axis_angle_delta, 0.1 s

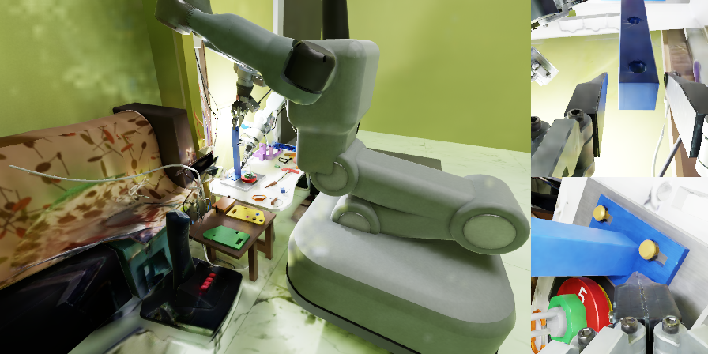R 425 -118 40, -3 77 -64, 41 -58 -71, 0. L 414 -80 253, 29 -2 -96, 4 100 -1, 35. Camera -223 800 567, 44 -77 -46, -87 -49 -1

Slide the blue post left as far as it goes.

right position: 0.0 -0.1 -0.1; rotation: -0.55 0.68 -0.48 0.4
left position: -0.5 0.2 1.0; rotation: 0.77 0.26 -0.58 0.4; gripper: 3.6
